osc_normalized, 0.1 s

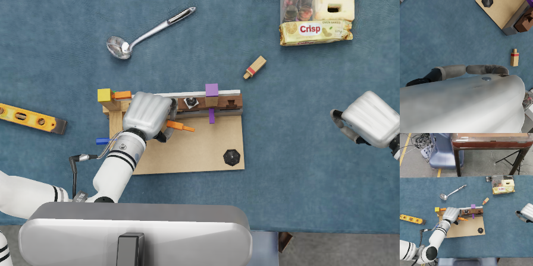R 383 -354 214, -1 28 -96, 72 66 19, 0, tips 6 102 106, -9 108 141, -17 78 93, -35 75 87, -51 83 81. L 391 22 196, -11 -49 -86, 98 -20 -1, 12, tips -3 92 113, 19 108 146, 18 81 75, 34 84 74, 51 87 68. Camera 226 -42 1136, 15 0 -99, 0 -100 0

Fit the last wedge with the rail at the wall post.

[0.000, 0.000, 0.000, 0.000, 0.000, 0.000, 1.00, 0.000, 0.000, 0.000, 0.000, 0.000, 0.000, 0.000, 0.000, 0.000, 0.000, 0.000, 0.000, 0.000, 0.000, 0.000, 0.055, -0.004, -0.004, 0.000, 0.000, 0.053, 1.00, 0.000, 0.000, 0.000, 0.000, 0.000, 0.000, 0.000, 0.000, 0.000, 0.000, 0.000, 0.000, 0.000, 0.000, 0.000]
